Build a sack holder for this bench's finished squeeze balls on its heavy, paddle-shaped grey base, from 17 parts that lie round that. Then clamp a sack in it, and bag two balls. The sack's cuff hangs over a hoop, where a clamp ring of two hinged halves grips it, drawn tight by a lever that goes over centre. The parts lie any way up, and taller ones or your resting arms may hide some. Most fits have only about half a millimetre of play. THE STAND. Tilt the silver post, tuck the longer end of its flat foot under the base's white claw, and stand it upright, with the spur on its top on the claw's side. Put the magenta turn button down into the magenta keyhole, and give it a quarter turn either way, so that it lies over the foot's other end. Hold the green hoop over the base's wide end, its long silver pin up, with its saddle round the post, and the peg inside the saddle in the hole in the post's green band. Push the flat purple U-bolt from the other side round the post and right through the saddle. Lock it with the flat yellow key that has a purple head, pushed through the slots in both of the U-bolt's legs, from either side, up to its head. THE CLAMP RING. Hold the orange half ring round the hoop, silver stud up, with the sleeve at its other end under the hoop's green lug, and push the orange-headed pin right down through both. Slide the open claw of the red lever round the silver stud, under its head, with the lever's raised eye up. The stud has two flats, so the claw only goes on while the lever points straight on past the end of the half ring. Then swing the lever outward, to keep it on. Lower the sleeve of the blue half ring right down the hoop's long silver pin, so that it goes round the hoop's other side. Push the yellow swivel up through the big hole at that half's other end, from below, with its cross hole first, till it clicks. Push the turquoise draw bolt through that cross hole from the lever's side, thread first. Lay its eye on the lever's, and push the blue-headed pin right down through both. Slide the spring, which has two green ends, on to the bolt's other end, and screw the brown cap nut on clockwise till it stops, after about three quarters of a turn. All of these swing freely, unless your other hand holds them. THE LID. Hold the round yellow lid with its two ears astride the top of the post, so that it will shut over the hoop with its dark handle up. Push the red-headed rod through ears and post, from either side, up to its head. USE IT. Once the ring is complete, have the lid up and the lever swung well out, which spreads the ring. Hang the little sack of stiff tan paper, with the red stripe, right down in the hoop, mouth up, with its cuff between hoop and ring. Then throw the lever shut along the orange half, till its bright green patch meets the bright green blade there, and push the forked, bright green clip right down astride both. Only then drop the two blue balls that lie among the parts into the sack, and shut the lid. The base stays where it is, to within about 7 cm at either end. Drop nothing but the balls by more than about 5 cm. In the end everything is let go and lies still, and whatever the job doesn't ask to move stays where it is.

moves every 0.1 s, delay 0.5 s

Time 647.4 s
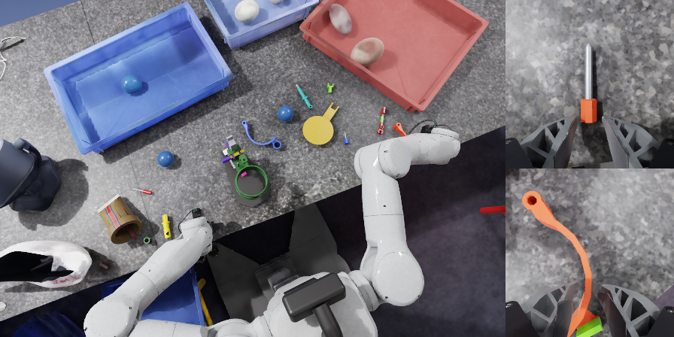C576 R649812345506596528595503468026e581710304 L453814268495599516596500527024e418705205

R499504502 L499501501
R499504503
R499504502
R499502502500500500475 L500500500501499500476
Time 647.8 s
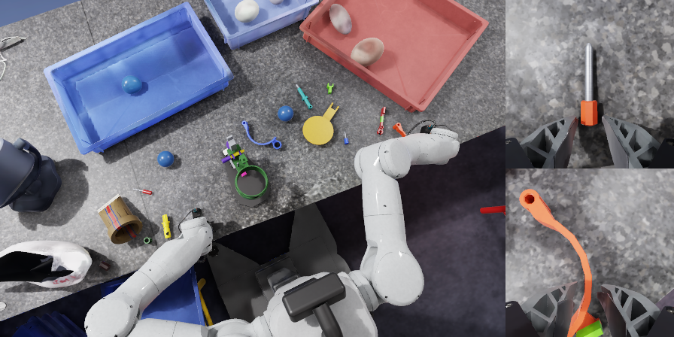C576 R649813345506596528595503468026e582711304 L453816268495599516596500527024e418706205

R499501501500500500475 L500500500500500500476
R499500502500500500489 L500501499500500500486
R499500501500500500494 L500500500500500500486
R499500501500500500494 L500500500500500500486
